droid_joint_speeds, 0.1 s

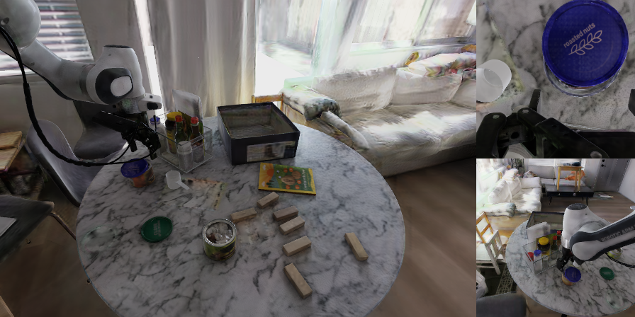R joints 9 28 5 -109 -4 137 10, 612 149 89, -2 -1 -100, -10 99 -1, 89. Camera 224 -507 569, 67 46 -58, 58 -82 1

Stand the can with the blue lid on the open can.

[-0.01, 0.12, 0.01, -0.07, -0.02, 0.19, 0.00, 0.00]
